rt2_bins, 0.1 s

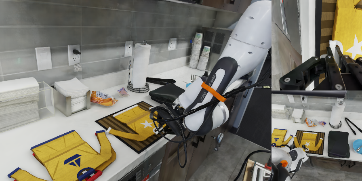R 480 -34 28, 46 -5 -89, 88 -9 46, 11. Camera 181 638 538, 52 -75 -41, -79 -60 11

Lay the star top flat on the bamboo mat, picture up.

0 128 128 127 128 128 128 255
